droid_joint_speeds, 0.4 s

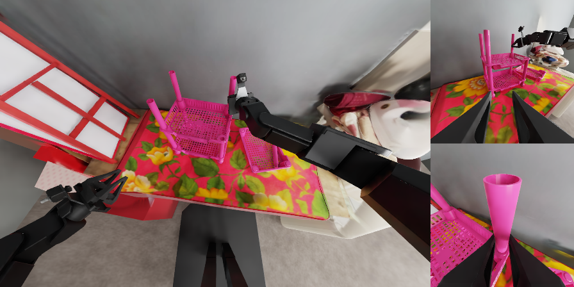R joints -44 24 68 -97 -46 -43 27, 662 -46 317, 88 31 -36, 34 -94 1, 23. L joints -44 -36 27 104 28 -48 22, 327 336 280, 79 -61 -5, -61 -79 0, 36. Torso joints 14. Base. Camera 218 27 671, 51 0 -86, 0 -100 0

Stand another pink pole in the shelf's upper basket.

[0.01, 0.00, -0.02, 0.01, 0.00, 0.01, -0.02, 1.00, 0.00, 0.00, 0.00, 0.00, 0.00, 0.00, 0.00, 0.64, 0.000, 0.000, 0.000, 0.000]
